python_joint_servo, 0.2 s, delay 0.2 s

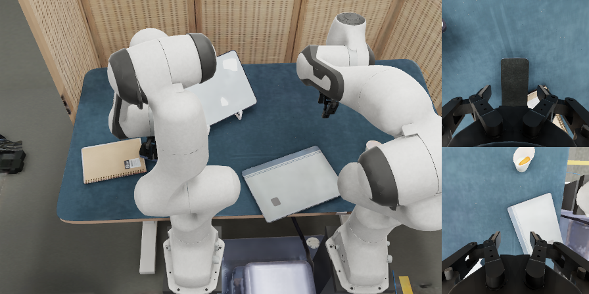R joints -14 -37 29 -155 20 120 42, 342 -152 270, 0 0 -100, -100 -4 0, 53. L joints 8 6 14 -160 13 167 69, 349 393 49, -2 8 -100, -97 26 4, 83. Camera -523 176 1251, 59 -1 -81, -1 -100 0
right.servo_j([-0.243, -0.646, 0.509, -2.699, 0.346, 2.092, 0.741])
right.gripper.move(0.053)
left.servo_j([0.138, 0.113, 0.249, -2.791, 0.231, 2.909, 1.206])
left.gripper.move(0.083)

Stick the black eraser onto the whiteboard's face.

right.gripper.move(0.052)
left.servo_j([0.143, 0.210, 0.248, -2.778, 0.240, 2.997, 1.194])
left.gripper.move(0.040)
